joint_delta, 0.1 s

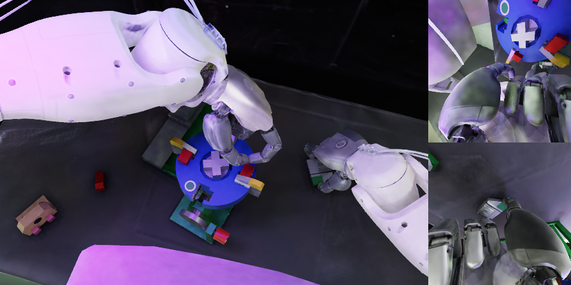R joints 72 -46 0 81 -126 19 3, 499 -169 23, 1 -5 -100, -93 -36 0, 57, tips -51 -60 202, -50 -129 203, -21 -75 99, -2 -79 92, 15 -87 82. L joints 119 -31 -31 90 -71 26 24, 391 -6 256, -46 -14 -88, 66 -72 -23, 0, tips -37 93 188, -38 99 190, -20 75 102, 0 77 96, 19 83 84. Camera 187 3 796, 38 9 -92, 24 -97 0

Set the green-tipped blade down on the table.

R510489508516512518503457t500500500i500500500l500500500 L497494504502491479506500i500500500m500500500r500500500
